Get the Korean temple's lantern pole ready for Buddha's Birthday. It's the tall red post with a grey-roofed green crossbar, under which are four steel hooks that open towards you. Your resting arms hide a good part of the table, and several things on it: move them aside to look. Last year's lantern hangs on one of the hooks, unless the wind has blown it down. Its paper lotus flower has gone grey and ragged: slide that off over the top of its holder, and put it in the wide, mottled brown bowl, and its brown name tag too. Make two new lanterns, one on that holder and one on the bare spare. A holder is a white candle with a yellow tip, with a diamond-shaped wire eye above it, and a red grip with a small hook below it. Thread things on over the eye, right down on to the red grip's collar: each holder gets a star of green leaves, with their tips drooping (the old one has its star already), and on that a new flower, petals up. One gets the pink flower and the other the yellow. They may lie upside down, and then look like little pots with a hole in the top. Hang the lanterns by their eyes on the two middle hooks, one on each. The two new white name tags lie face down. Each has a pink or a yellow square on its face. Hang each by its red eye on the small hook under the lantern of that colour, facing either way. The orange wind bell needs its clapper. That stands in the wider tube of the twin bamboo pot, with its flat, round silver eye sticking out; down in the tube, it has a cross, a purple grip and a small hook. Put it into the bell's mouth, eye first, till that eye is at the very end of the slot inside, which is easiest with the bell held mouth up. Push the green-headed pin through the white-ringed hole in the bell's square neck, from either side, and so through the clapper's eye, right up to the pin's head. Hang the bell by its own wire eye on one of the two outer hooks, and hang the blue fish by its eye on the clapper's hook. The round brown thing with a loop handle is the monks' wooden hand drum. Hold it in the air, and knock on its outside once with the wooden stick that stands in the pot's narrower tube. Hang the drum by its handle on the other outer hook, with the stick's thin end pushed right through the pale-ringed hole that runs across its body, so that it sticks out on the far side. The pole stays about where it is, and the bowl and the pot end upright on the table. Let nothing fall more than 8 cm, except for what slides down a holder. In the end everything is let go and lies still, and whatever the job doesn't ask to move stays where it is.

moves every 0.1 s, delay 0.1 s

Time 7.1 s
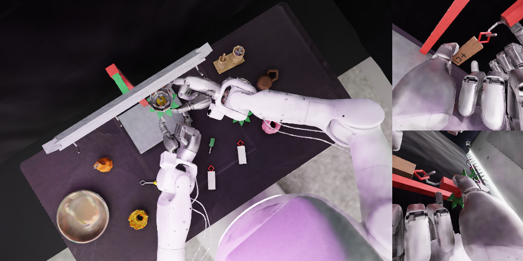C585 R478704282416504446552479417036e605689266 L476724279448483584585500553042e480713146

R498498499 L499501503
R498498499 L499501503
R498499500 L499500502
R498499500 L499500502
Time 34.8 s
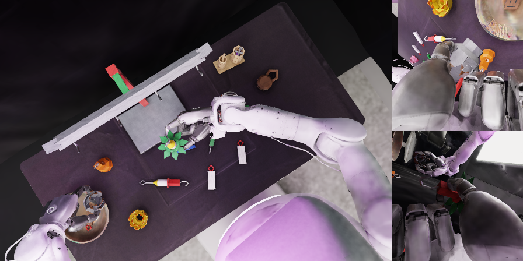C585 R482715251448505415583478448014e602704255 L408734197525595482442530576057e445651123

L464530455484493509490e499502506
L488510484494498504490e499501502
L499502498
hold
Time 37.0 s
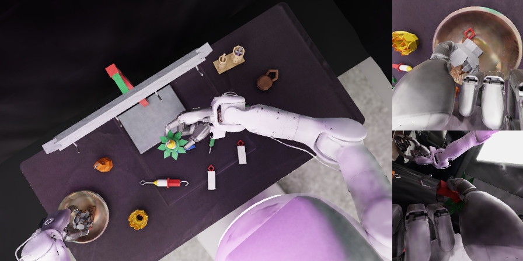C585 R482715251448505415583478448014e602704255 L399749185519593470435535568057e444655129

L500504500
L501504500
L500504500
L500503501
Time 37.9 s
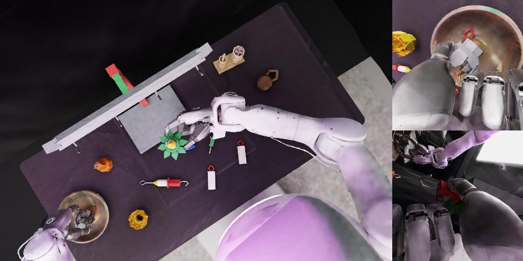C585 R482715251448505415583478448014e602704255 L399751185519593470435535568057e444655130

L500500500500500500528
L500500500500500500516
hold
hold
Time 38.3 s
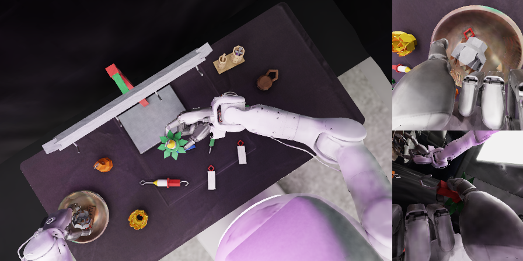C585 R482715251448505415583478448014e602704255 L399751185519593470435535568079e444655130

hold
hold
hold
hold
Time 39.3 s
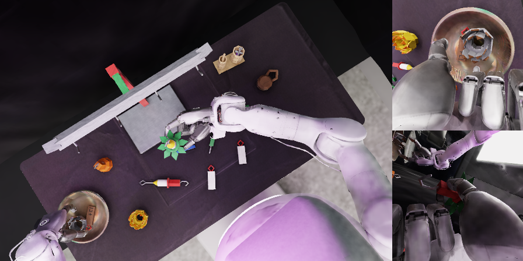C585 R482715251448505415583478448014e602704255 L397745186518594470436534568079e444654128

L509486506501501501500
L511495505501502502500
L512498504501502502500
L512498505
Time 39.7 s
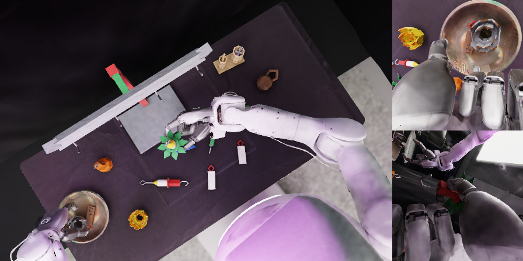C585 R482715251448505415583478448014e602704255 L402741188515595471437531571079e445652125

L512498505501501501500
L512497504501502502500
L512497504
L512498505501501502500
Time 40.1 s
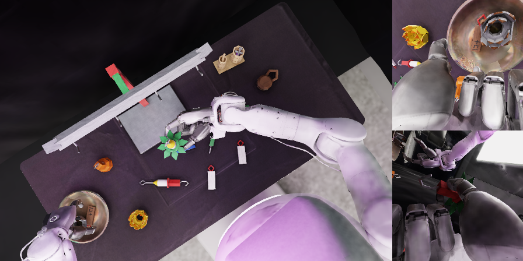C585 R482715251448505415583478448014e602704255 L407740191513595472437529572079e445651122

L507499503
L507499500501501501500
L512499500501502502500
L513500500501501502500
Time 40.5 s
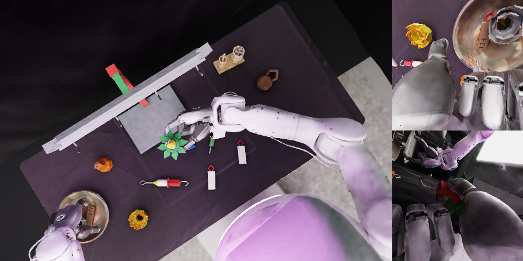C585 R482715251448505415583478448014e602704255 L412740191510596473438527574079e446651119

L513500500502501502500
L513500500502501502500
L513501499501501502500
L513501499501501502500
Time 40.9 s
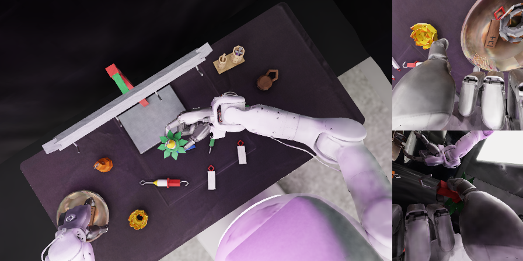C585 R482715251448505415583478448014e602704255 L417740192506597476439523575079e448651115

L511500499501501502500
L511500500501501502500
L513501500502501502500
L514501499502502502500
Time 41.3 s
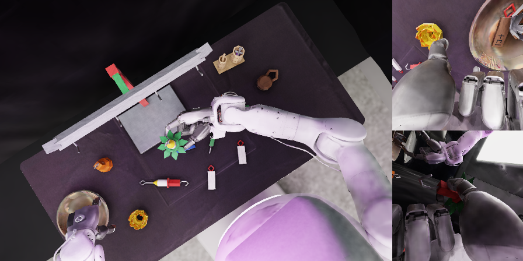C585 R482715251448505415583478448014e602704255 L423740192503597478439519577079e449651113

L513500499502501502500
L513500500502501501500
L513500500502501501500
L513500500502501502500
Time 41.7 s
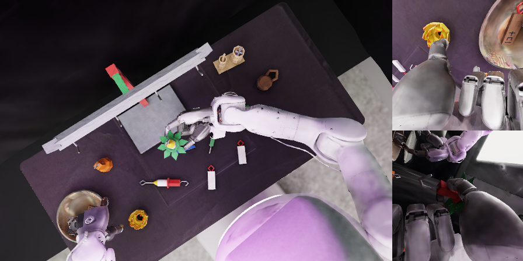C585 R482715251448505415583478448014e602704255 L429740192500598481440516579079e450651110

L513501500502501502500
L512503499502501502500
L512505498502501502500
L512506499502501502500
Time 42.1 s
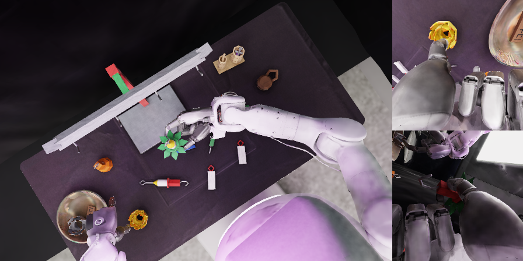C585 R482715251448505415583478448014e602704255 L434741192497599484441511580079e451651108

L512506499
L512506499501500502500
L512506499502501503500
L512506499
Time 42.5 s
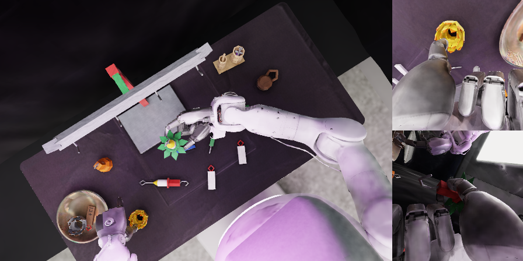C585 R482715251448505415583478448014e602704255 L440744192494599487441507581079e452651107

L511505499501500501500
L510505499502500502500
L509506499
L508506499500501501500
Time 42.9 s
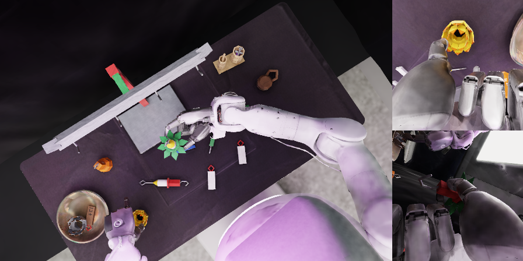C585 R482715251448505415583478448014e602704255 L444746191492599488441504581079e452652107

L507505499501501502500
L506504499
L506504499
L505504499500500501500
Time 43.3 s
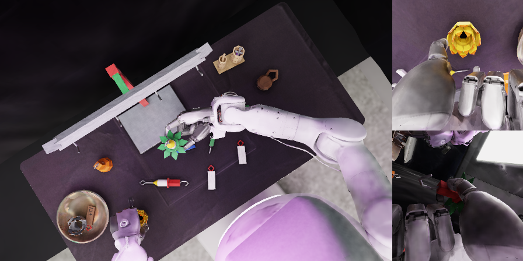C585 R482715251448505415583478448014e602704255 L447748191490599489442503581079e451652108

L504504499
L504503500501501501500
L504502500
L504502499
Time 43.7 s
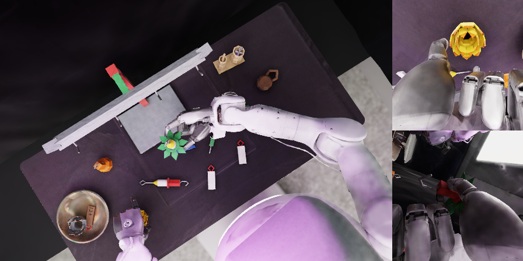C585 R482715251448505415583478448014e602704255 L448750191488599490442501582079e451652108

L503502499
L503502500500500501500
L503502500
L503503500
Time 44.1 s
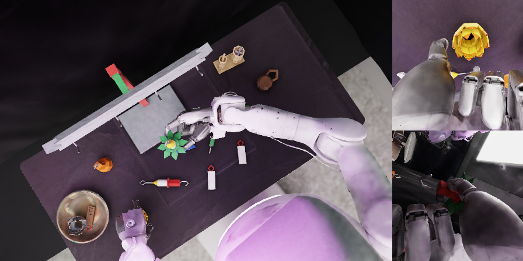C585 R482715251448505415583478448014e602704255 L450750190488599490442501581079e451653109

L503502500501500501500
L503502499
L503502499
L503502500
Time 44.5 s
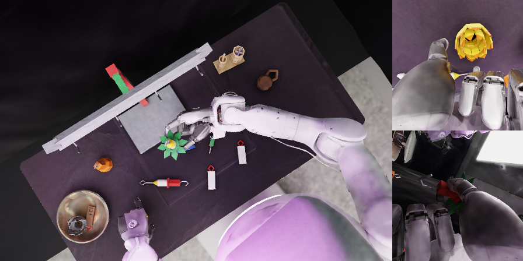C585 R482715251448505415583478448014e602704255 L451751190487599491442500581079e450653109

L503502500
L503502500501501501500
L502501500
hold
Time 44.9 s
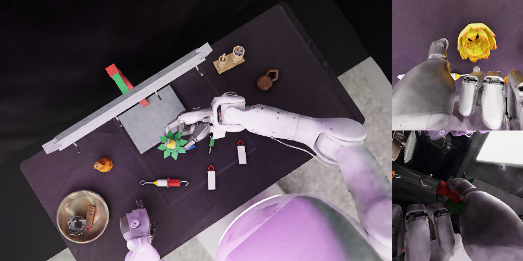C585 R482715251448505415583478448014e602704255 L452752190486599492443498582079e450653110

hold
hold
L497501498
L494502496499499500500
L494503495
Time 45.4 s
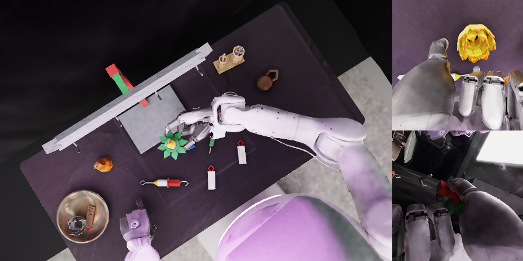C585 R482715251448505415583478448014e602704255 L451753189486599492442499582079e451653109

L495503495
L496502496
L497501498
L498502498500499501500
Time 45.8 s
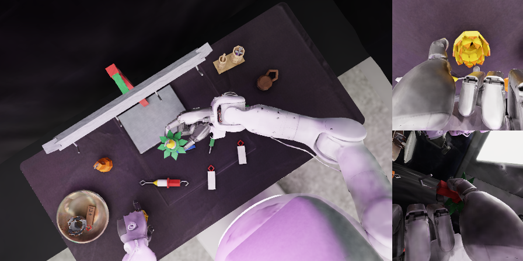C585 R482715251448505415583478448014e602704255 L449753188486599491442499581079e451653109

L498503498
L497503498
L497503498
L498503499
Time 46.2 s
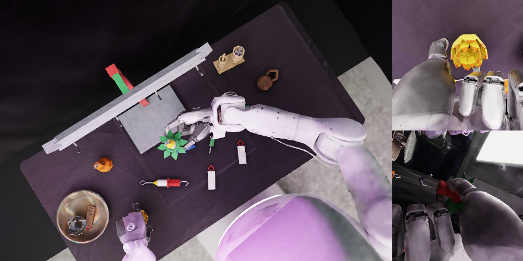C585 R482715251448505415583478448014e602704255 L448755187485598491441498581079e451653109

L499502499
L499502498
L498503498
L498503499
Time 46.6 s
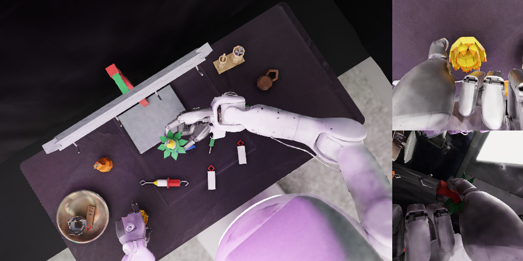C585 R482715251448505415583478448014e602704255 L447756186485598491441498581079e451653109

L499503499
L499503499
L499503499
L498503499
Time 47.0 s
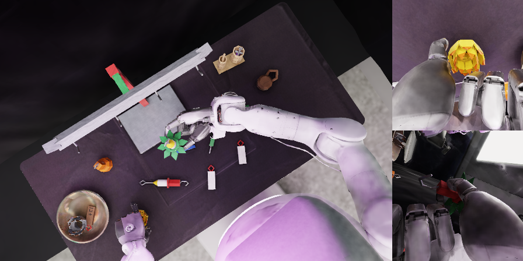C585 R482715251448505415583478448014e602704255 L446757186485598491441498581079e451653109

L498503499
L500501499500500499485
L501500500500500499485
L500500500500500500495
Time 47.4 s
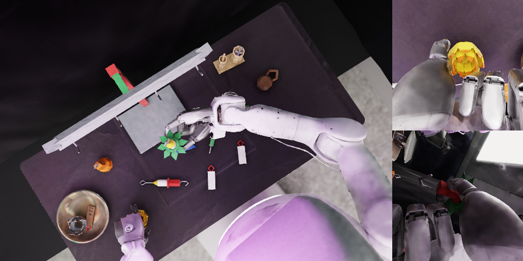C585 R482715251448505415583478448014e602704255 L446758185486599491441499581066e451654109

hold
hold
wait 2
L500500500500500500471
L500500500500500500471
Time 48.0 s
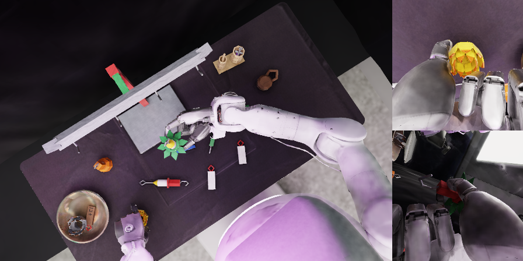C585 R482715251448505415583478448014e602704255 L446758185486599491441499581057e451653109

L500500500500500500484
L500500500500500500484
L500500500500500500484
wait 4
L500491500
L500482500
L499480500
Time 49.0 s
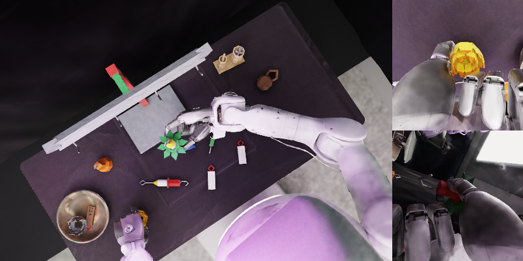C585 R482715251448505415583478448014e602704255 L446754185486599491441499581057e452653107

L499481500
L500489500
L500498500
hold
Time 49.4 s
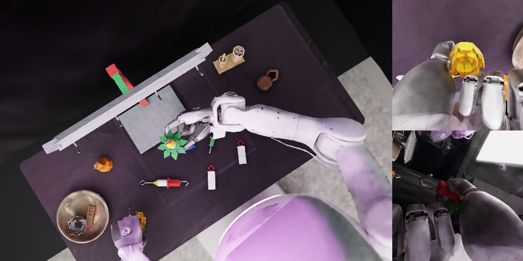C585 R482715251448505415583478448014e602704255 L446749186485599491441499581057e454651104

hold
L501498503e499500501
L503493514502503499490e497500505
L505486529504506498490e493500511
L507478541506508497490e490499518
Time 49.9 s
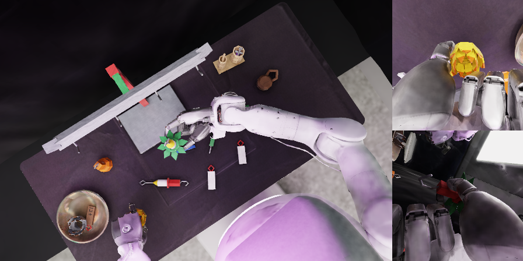C585 R482715251448505415583478448014e602704255 L447746192487599495445497583057e452651107

L509470549507511497490e488496522
L511461555508513498490e488491526
L514453556507515499490e488486529
L516447553507516500490e490479530
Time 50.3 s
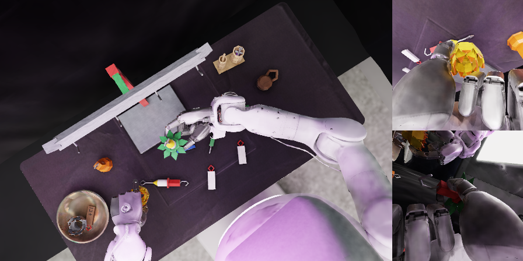C585 R482715251448505415583478448014e602704255 L452729216491599508461489592057e448647117

L518442548506517501490e493472529
L518438543505517503490e497466527
L518437535504515505490e502462524
L518439527503514506490e507460519
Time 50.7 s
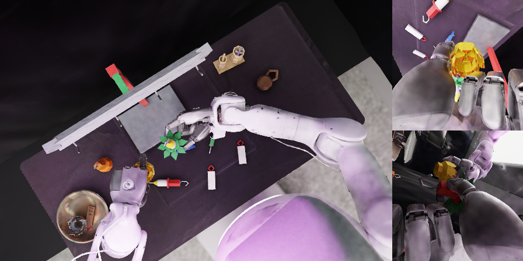C585 R482715251448505415583478448014e602704255 L460703235490598518485481597057e446634128

L516443520502512506490e511460514
L514448514501510506490e513462510
L513454509501508507490e515467506
L511463505500506506490e514473503
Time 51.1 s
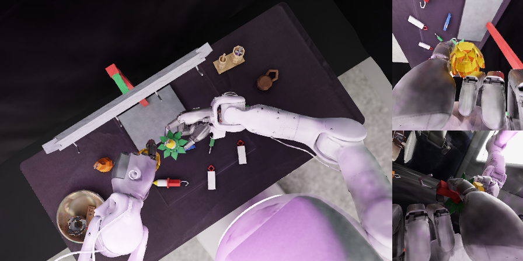C585 R482715251448505415583478448014e602704255 L466678242484596523504478597057e451617133

L507474502500505504490e511480501
L504485501500503502490e507489500
L502494501e502496500
hold
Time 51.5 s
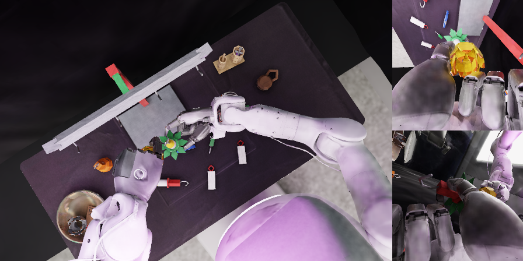C585 R482715251448505415583478448014e602704255 L468672243482596523508478597057e454612134

hold
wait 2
L500500503498499500490e500500505
L503499510493497500490e498500519
L510498518489497498490e497501534
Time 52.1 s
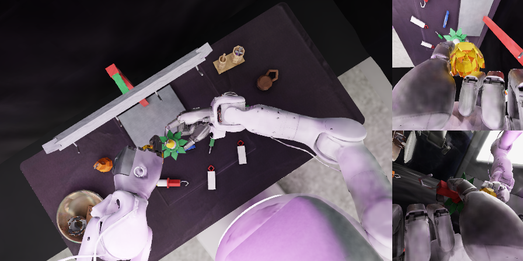C585 R482715251448505415583478448014e602704255 L468672245482597518506483598057e454612138

L518498521487497495490e498505541
L523499518488498494490e498508538
L519500511492500495490e499507525
L508500503496501498490e500503510
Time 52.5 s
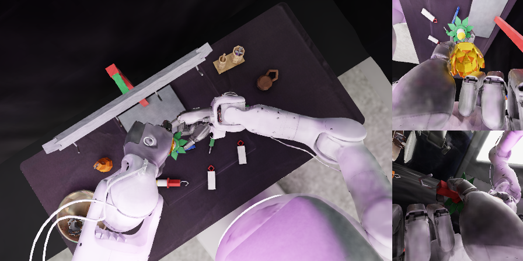C585 R482715251448505415583478448014e602704255 L476671252489599502503499600057e453614151

hold
hold
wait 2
L499502502
L497504503499500499490
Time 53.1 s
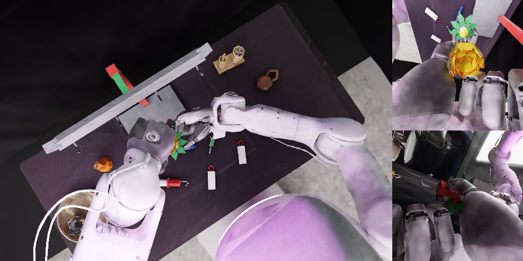C585 R482715251448505415583478448014e602704255 L476671252489599500503500600057e453615153

L498509502
L499513501499500499490
L500508501
L501507501
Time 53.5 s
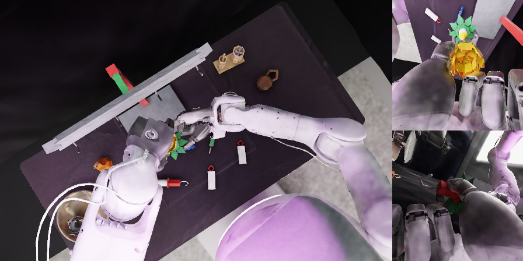C585 R482715251448505415583478448014e602704255 L476675252490600498503502600057e452616154

L501512500
L500514499
L500508500
L500508500
